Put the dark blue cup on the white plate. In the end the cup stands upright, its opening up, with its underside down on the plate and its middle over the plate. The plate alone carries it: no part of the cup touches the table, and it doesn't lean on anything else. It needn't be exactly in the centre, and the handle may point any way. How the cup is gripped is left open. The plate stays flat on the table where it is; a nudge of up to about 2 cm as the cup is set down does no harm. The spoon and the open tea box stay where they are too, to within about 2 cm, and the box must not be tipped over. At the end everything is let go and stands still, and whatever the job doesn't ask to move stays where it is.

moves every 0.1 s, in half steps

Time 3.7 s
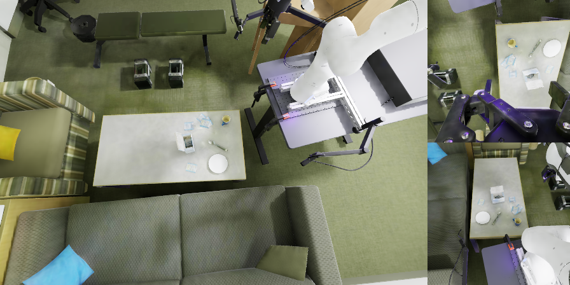C575 R553643402483598493497493400088e684577394

R494528494500494500500
R486558486502488498500
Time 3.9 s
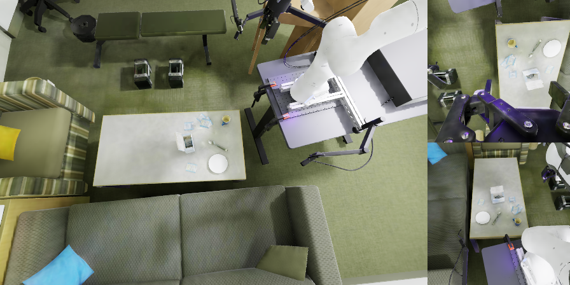C575 R553645402483598493498493400088e683577394

R476596478504480498500
R470622474504474496500
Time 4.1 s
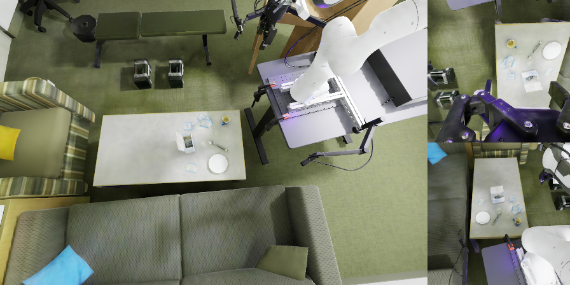C575 R551652400484598493502493400088e681575395

R466640472506470494500
R464646474506468494500
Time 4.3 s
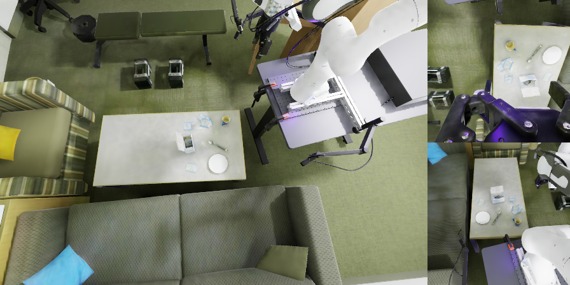C575 R549662397485599493509494401088e676572397

R462650474506468494500
R462650476506468494500
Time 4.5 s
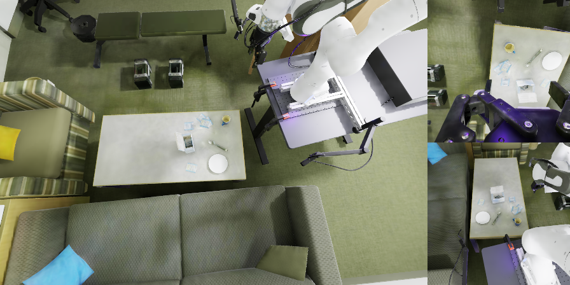C575 R546673394486599493516495401088e667568398

R462652476506466494500
R462654478508466492500
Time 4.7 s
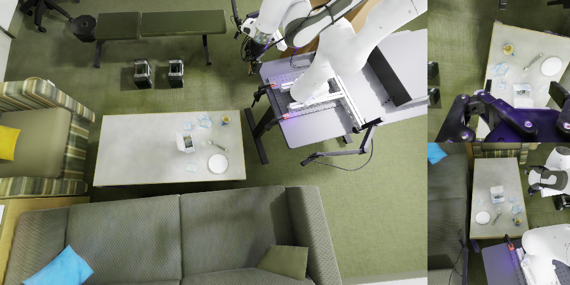C575 R544684392488599493523496403088e656563398

R462656478508466492500
R460658480508468492500
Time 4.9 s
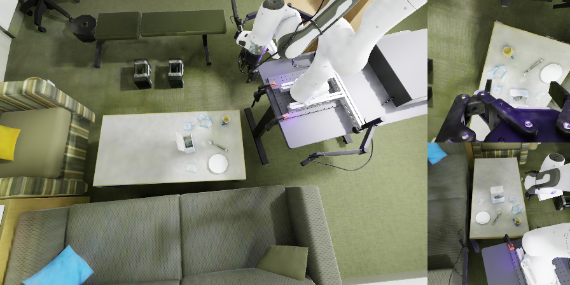C575 R542695389490599494531497405088e643561397

R458660480506468492500
R456660482508468492500
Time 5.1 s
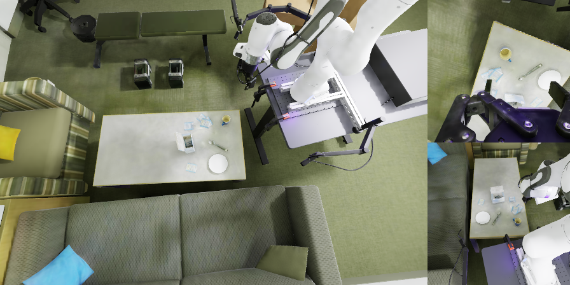C575 R541706386491599493538497408088e628560394

R450660486510468492500
R448662488512466494500
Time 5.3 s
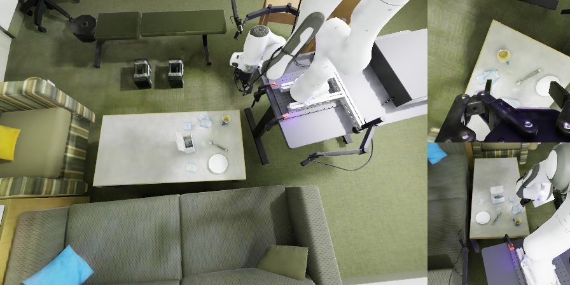C575 R539716384493600493545497411088e613562388

R448666488512466494500
R450670486510466494500
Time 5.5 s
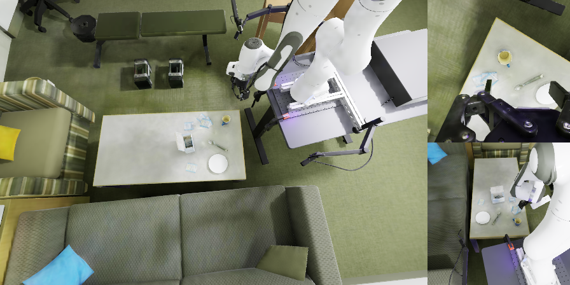C575 R536727382495600496552499415088e599568380

R452672486508466494500
R454672486506468494500
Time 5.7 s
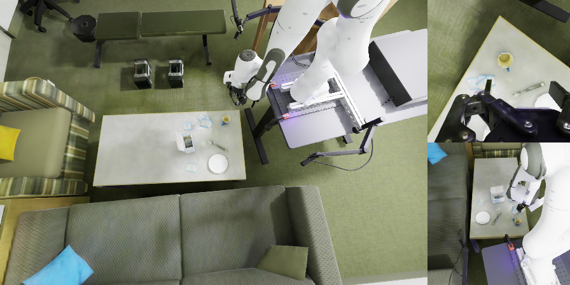C575 R534739381497600498559500419088e586576377

R454672486504470494500
R456670484504470496500
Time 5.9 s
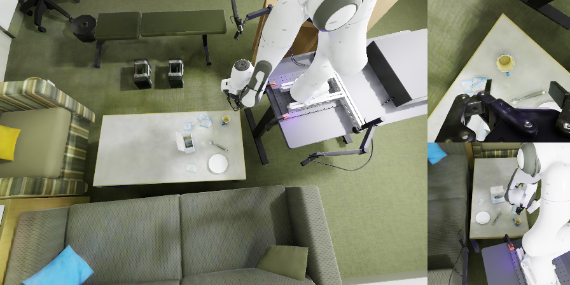C575 R532751380499600499565500424088e575585376

R458668484502476498500
R462664486502480498500
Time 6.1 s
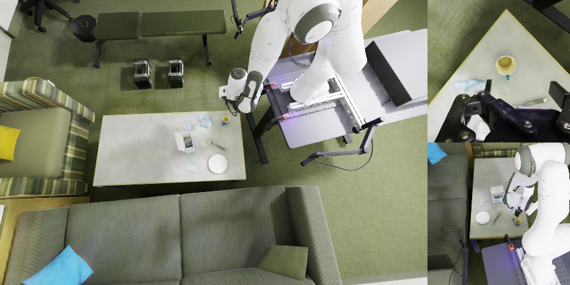C575 R531759379500600500569500427088e569592375

R466648490500486500500
R468632494500492502500
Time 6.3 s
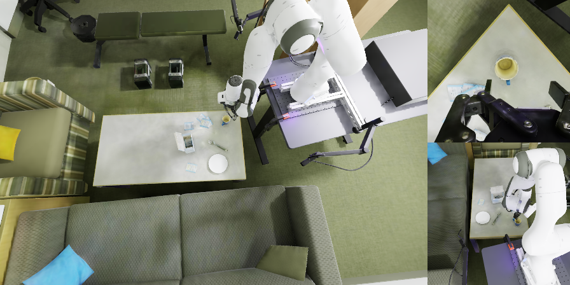C575 R529773377501600501571500430088e561605375

R472604498
R476582498
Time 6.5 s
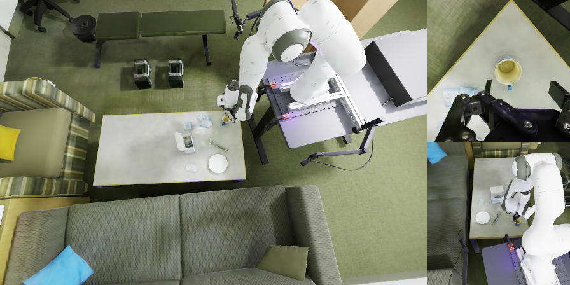C575 R529780377501600501572500430088e558612375

R478550500
R480526500
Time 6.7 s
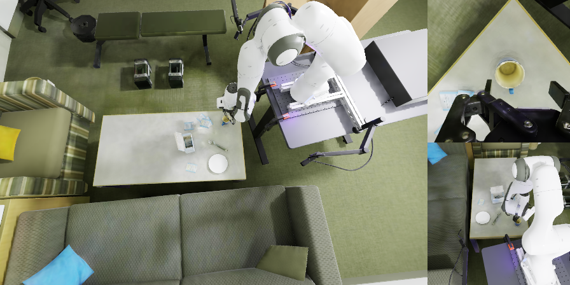C575 R528785377501600501572500430088e556616375

R482510500
R486500500
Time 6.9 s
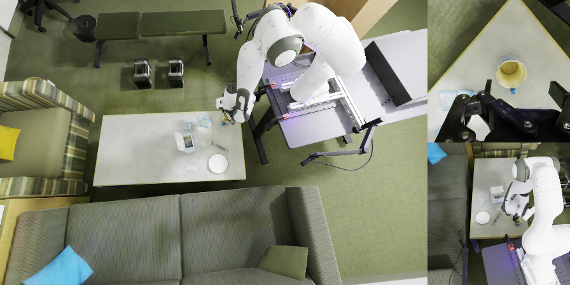C575 R527785377501600501572500430088e556617375

R490498500
hold
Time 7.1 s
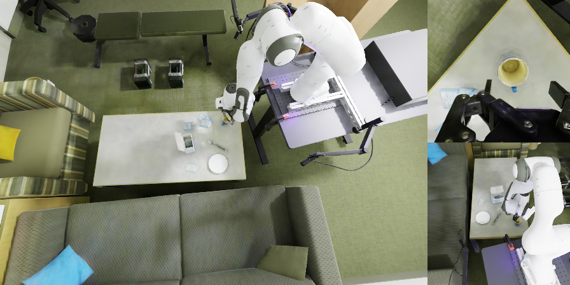C575 R526785377500600500572500431088e556617376

hold
hold
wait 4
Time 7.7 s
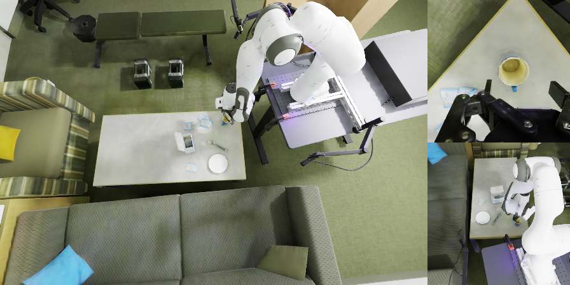C575 R526785377500600500572500431088e556618376

R500520504
R498540504
R496564504
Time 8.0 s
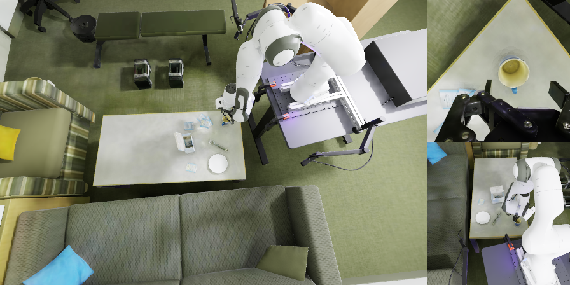C575 R526787377500600500573500431088e555619377

R494582504
R494588502
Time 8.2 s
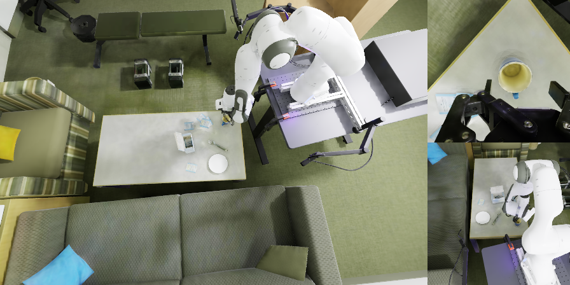C575 R526792378501600500573500432088e554624377

R492588500
R492578500
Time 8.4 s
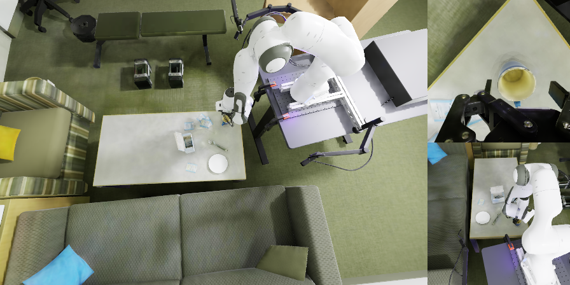C575 R527798378501600500573500432088e553630378

R490568498
R490552498
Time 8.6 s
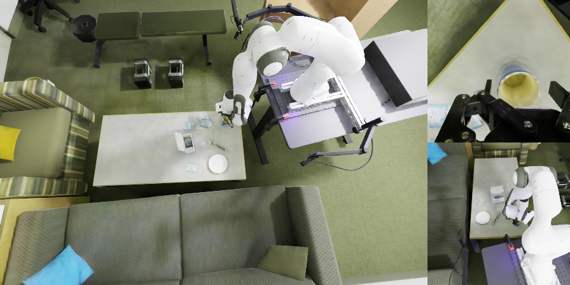C575 R527803378501600500573500432088e553634378

R490540498
R490524498500502500460
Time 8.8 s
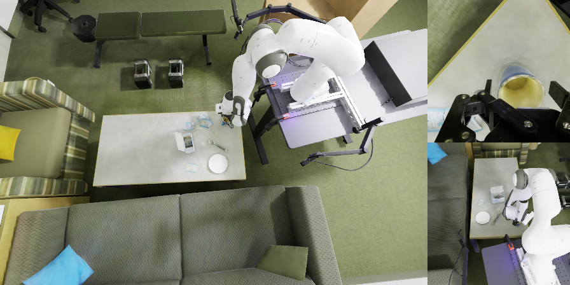C575 R526805378501600500573500432086e552637378

R492514498500502500460
R494506498500504500460
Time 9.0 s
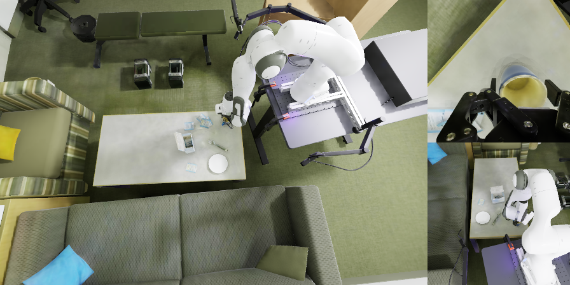C575 R526806378500600500574500432070e552638378

R496502500500504500460
R498500500500504500460
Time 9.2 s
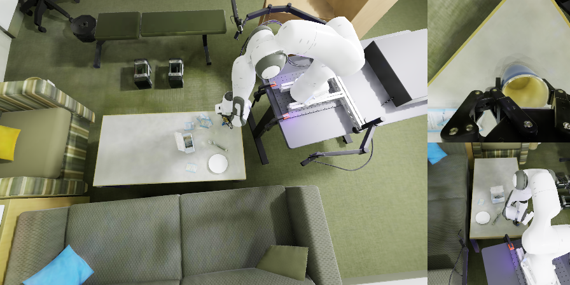C575 R526806378500600500574500432063e552638378

R498500500500504500460
R502474500500504500460
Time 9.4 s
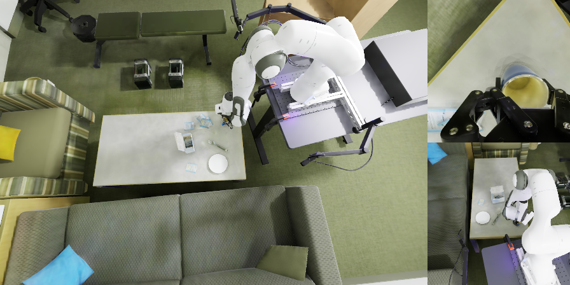C575 R526806378500600500573500432063e552638378

R506450500500504500460
R508430500
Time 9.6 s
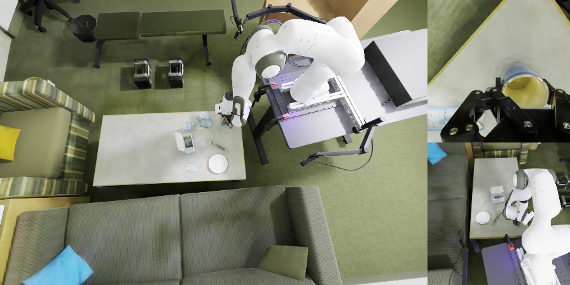C575 R525805378499600500573501432063e552637378

R510412500
R510414500
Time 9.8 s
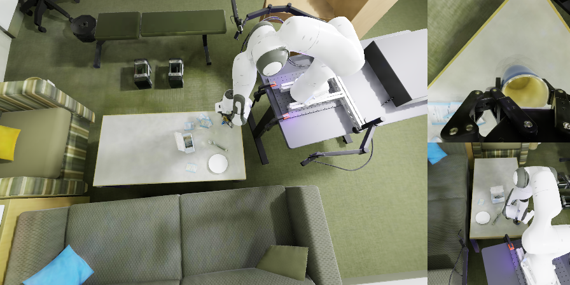C575 R525800378499600500573501432063e553633378

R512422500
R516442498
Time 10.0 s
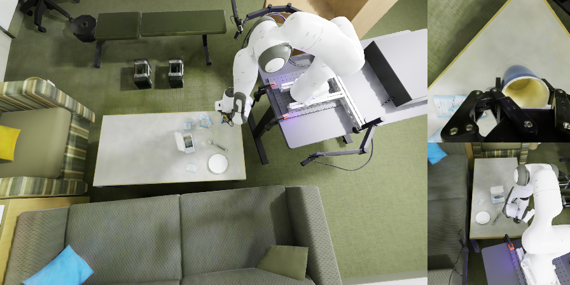C575 R525796378498600500574501432062e553629378

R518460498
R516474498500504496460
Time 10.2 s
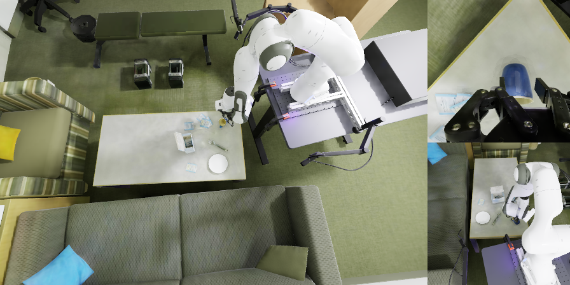C575 R525794378498600500574501433047e553626378

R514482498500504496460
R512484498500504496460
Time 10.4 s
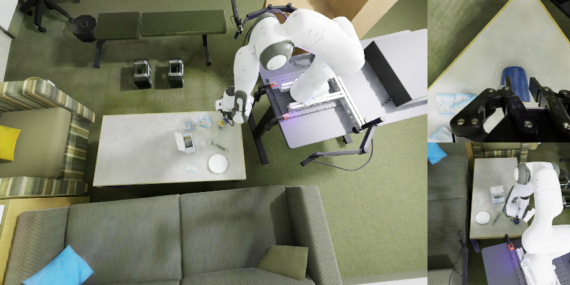C575 R525794378498600500574501433030e553626378

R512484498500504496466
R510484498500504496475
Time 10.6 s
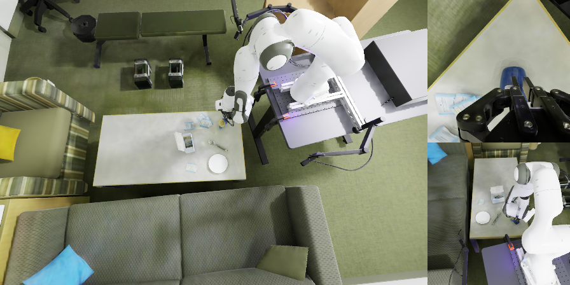C575 R525794378499600500574501433010e553626378

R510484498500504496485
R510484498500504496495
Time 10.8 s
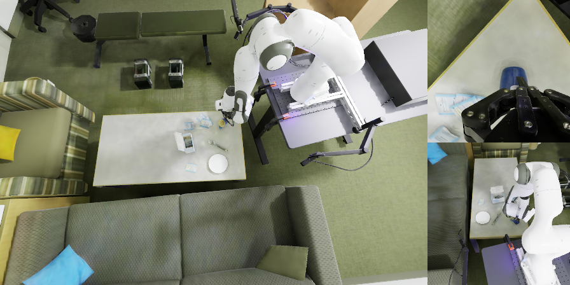C575 R525794378499600500574501433000e554626378

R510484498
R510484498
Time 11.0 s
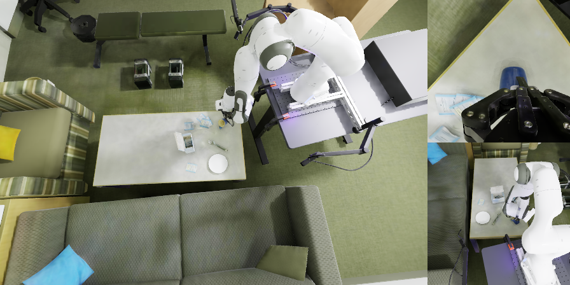C575 R526793378499600500574501432000e554626378

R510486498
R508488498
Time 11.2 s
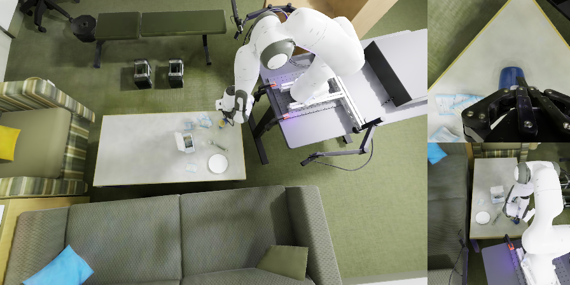C575 R526792378499600500573500432000e554625378

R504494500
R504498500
